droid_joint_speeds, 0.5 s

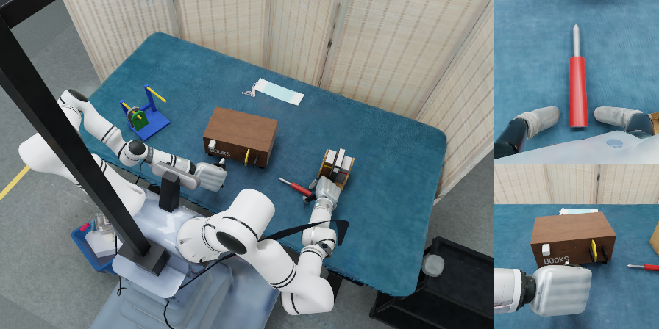R joints -5 -111 69 -79 27 4 -147, 389 -297 16, 8 61 -79, 99 -13 0, 36, tips -3 92 126, -14 123 151, -15 87 76, -34 78 72, -51 80 66. L joints -39 -96 -17 -107 42 22 145, 287 23 56, 42 17 -89, 0 -98 -18, 7, tips 0 96 114, 21 109 145, 21 87 84, 37 78 73, 54 80 67. Camera -237 -341 1155, 48 22 -85, 42 -91 1

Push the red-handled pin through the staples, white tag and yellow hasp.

[0.02, -0.03, 0.00, 0.04, -0.01, -0.02, -0.01, 0.82, 0.001, 0.005, -0.008, 0.000, -0.012, -0.003, 0.000, 0.000, 0.000, 0.000, 0.000, 0.000, 0.000, 0.000, 0.000, 0.00, 0.00, 0.00, 0.00, 0.00, 0.00, 0.00, 1.00, 0.000, 0.000, 0.000, 0.000, 0.000, 0.000, 0.000, 0.000, 0.000, 0.000, 0.000, 0.000, 0.000, 0.000, 0.000]
